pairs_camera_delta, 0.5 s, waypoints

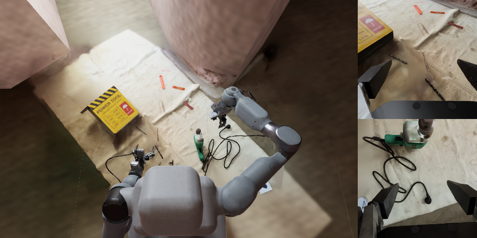R 246 25 1324, -11 49 87, -34 -84 43, 79. L -214 171 1317, 13 -61 78, 99 11 -7, 101. Camera 1539, -1 -29 -96

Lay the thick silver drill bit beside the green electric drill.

R: position x=+6 y=-1 z=-1 rotation rx=+0.0 ry=+0.2 rz=+0.4 grip=+1 | L: position x=+1 y=+2 z=+3 rotation rx=-1.4 ry=+0.1 rz=-0.5 grip=-40
